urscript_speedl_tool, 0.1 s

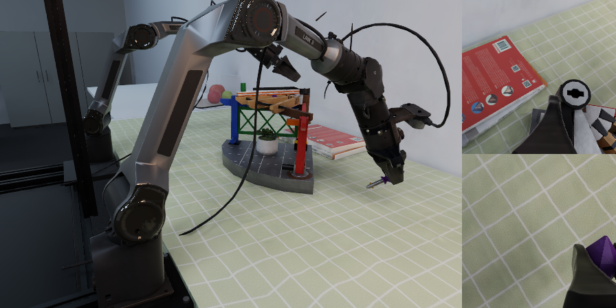R 331 252 572, 46 89 3, -9 8 -99, 21. L 181 91 896, 79 60 -16, -14 -9 -99, 49. Camera 337, 0 34 94, 100 0 0

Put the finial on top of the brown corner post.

speedl(in_tool([0.066, -0.083, -0.024, 0.22, 0.32, -0.17]), a=5) # right
rq_move(255) # right
speedl(in_tool([0.023, 0.003, -0.011, -0.11, 0.07, -0.40]), a=5) # left
rq_move(128) # left
